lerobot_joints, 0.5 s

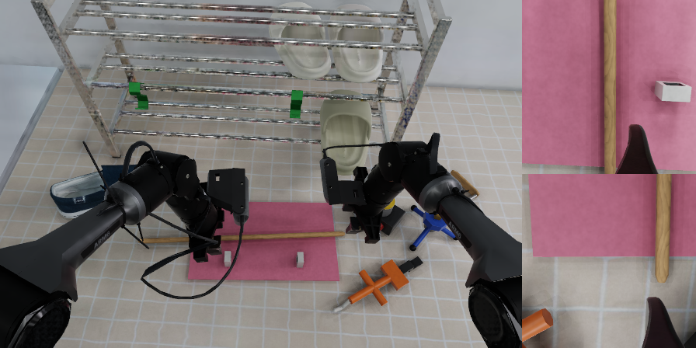R joints 17 118 -93 9 63 -83, 406 -133 75, 8 19 -98, 99 12 11, 40. L joints -23 104 -77 -12 61 67, 337 122 91, 4 -20 -98, -99 -11 -2, 46. Camera 10 11 764, 58 5 -81, 8 -100 0
{"right_j1.pos": 16.9, "right_j2.pos": 117.5, "right_j3.pos": -92.6, "right_j4.pos": 9.5, "right_j5.pos": 62.9, "right_j6.pos": -82.7, "right_grip.pos": 40, "left_j1.pos": -22.9, "left_j2.pos": 103.8, "left_j3.pos": -77.2, "left_j4.pos": -11.9, "left_j5.pos": 60.8, "left_j6.pos": 67.2, "left_grip.pos": 46}

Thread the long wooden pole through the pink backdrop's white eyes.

{"right_j1.pos": 16.9, "right_j2.pos": 117.5, "right_j3.pos": -92.6, "right_j4.pos": 9.5, "right_j5.pos": 62.9, "right_j6.pos": -82.7, "right_grip.pos": 41, "left_j1.pos": -23.4, "left_j2.pos": 103.3, "left_j3.pos": -77.5, "left_j4.pos": -12.2, "left_j5.pos": 62.8, "left_j6.pos": 68.5, "left_grip.pos": 46}
